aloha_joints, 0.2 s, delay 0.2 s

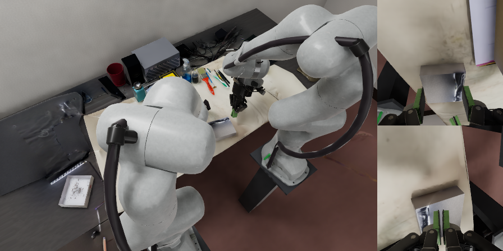R joints -37 -12 37 -164 36 128 78, 260 -246 81, -30 35 -89, -89 23 40, 6. L joints -10 1 -40 -150 -43 157 -84, 286 -72 106, -9 -32 -94, 96 -29 1, 55. Camera -152 310 1056, 43 -30 -85, -57 -82 0
[-0.167, 0.025, -0.706, -2.610, -0.746, 2.738, -1.462, 0.63, -0.648, -0.218, 0.641, -2.856, 0.623, 2.228, 1.362, 0.07]

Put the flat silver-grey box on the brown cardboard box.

[-0.171, 0.152, -0.712, -2.607, -0.749, 2.850, -1.430, 0.63, -0.655, -0.308, 0.613, -2.910, 0.616, 2.169, 1.343, 0.07]
